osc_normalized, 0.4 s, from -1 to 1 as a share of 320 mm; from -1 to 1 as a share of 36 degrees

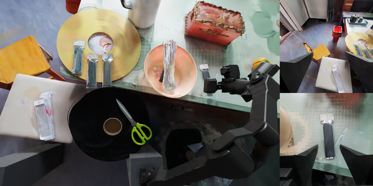R 392 -635 48, 37 1 -93, 4 -100 1, 59. L 351 314 287, 78 2 -63, 1 -100 -2, 86. Camera 230 -192 602, 20 -14 -97, -3 -99 14

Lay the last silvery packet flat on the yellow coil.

[0.041, 0.000, -0.045, 0.003, 0.003, 0.085, -0.36, 0.000, 0.000, 0.000, 0.000, 0.000, 0.000, -1.00]
